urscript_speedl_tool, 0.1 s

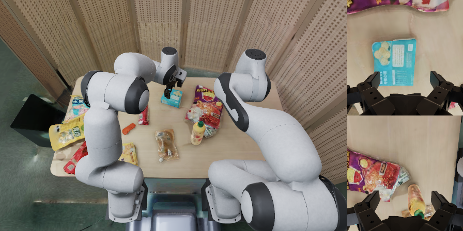R 270 836 520, -2 100 -1, -3 -1 -100, 85. L -9 1037 746, 2 100 0, -33 0 -94, 85. Camera 1151, 1 87 49, 100 -1 0

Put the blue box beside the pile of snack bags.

speedl(in_tool([0.000, 0.000, 0.000, 0.00, 0.00, 0.00]), a=5) # right
rq_move(0) # right
speedl(in_tool([0.000, 0.000, 0.000, 0.00, 0.00, 0.00]), a=5) # left
rq_move(0) # left
